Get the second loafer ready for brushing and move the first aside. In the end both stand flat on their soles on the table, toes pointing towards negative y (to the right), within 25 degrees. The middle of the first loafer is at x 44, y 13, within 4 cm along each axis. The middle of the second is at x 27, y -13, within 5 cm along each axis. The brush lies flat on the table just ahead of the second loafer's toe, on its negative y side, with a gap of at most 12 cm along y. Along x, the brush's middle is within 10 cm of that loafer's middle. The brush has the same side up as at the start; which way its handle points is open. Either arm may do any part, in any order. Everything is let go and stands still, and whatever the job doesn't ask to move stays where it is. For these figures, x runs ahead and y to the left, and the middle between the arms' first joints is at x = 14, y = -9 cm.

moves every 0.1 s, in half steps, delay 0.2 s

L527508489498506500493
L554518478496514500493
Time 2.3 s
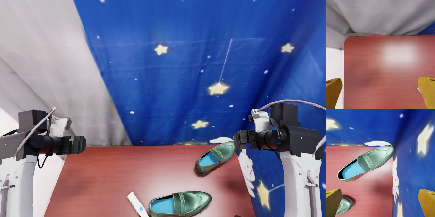C550 R581645331501587549600497504094 L403647329499588547600499503094

L556516476496514502500
L555510470498514504492
L559512468498516504492
L568518463496520504500
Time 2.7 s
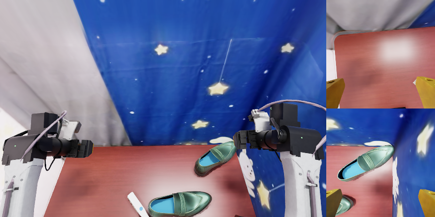C550 R581645331501587549600497504094 L413651326504590543600499493084

L543510473498512504500
L543510473496514504493
L551516470494518505493
L565520465494524505500
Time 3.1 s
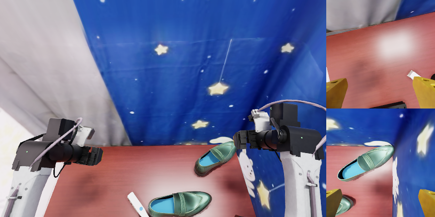C550 R581645331501587549600497504094 L423654322508591540598500481077

L567520465495524507492
L567518465495526509492
L557518470495522507500
L555520470495522509493
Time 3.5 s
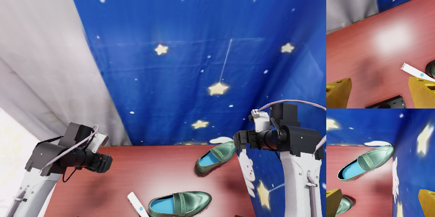C550 R581645331501587549600497504094 L436658316512593534593501463066

L559522470493526509493
L554522474493522509500
L556524476493524511492
L560526474493526511492
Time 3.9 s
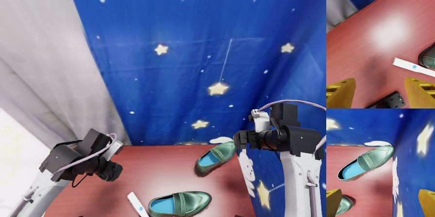C550 R581645331501587549600497504094 L447661311515595528585502448060

L554524476495524511500
L556524478497524510493
L562524477497526510493
L558522482497524508500
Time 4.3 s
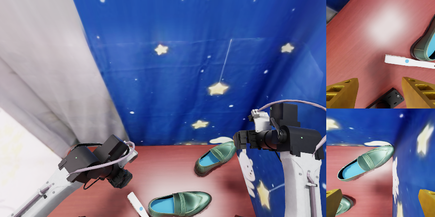C550 R581645331501587549600497504094 L457665305514597521575504434049

L563520483499524508494
L568518481501528506494
L571514482503526506500
L571514484502526504500
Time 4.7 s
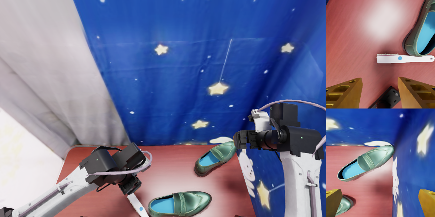C550 R581645331501587549600497504094 L467671300510598514563505422040

L575514486504528504500
L577518484504528504500
L575528484504530504500
L571534486504528504500
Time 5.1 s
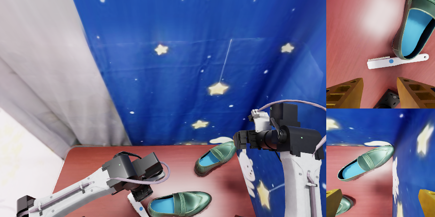C550 R581645331501587549600497504094 L478676295507599511550506414040

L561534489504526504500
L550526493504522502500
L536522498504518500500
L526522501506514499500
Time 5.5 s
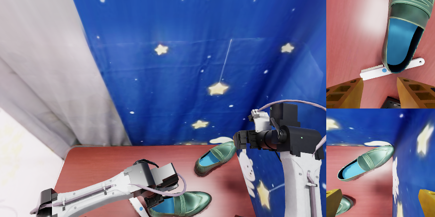C550 R581645331501587549600497504094 L488684292504599509539507408040

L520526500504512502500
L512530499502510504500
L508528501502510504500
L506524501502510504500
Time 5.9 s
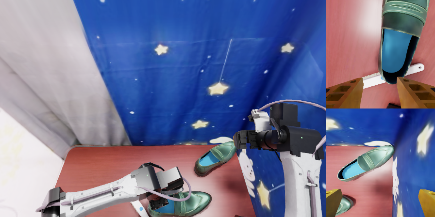C550 R581645331501587549600497504094 L491687292506599510534507406040

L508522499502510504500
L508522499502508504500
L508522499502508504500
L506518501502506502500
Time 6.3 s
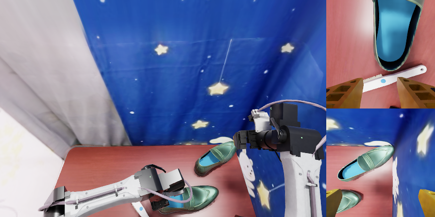C550 R581645331501587549600497504094 L492690291505599510531508405040

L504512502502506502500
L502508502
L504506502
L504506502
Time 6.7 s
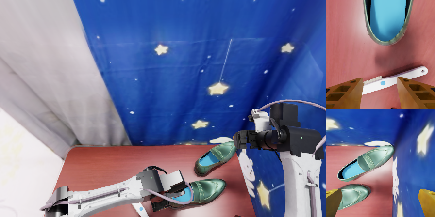C550 R581645331501587549600497504094 L492692291505599510530508405040

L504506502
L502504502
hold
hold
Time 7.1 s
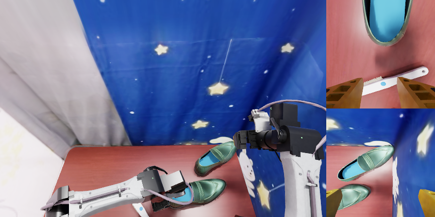C550 R581645331501587549600497504094 L493692291505599510529508405040

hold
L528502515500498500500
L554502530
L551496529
